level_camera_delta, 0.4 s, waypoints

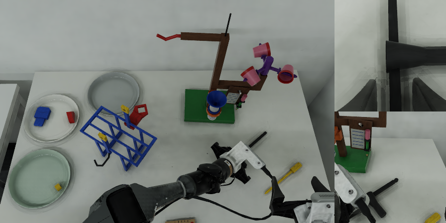R 301 699 204, 1 34 94, 100 -2 -1, 87. L 222 889 346, 52 67 53, 64 11 -76, 27. Camera 912, 0 87 50, 100 0 0

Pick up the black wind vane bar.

R500500500500500500501 L500502499500501500473
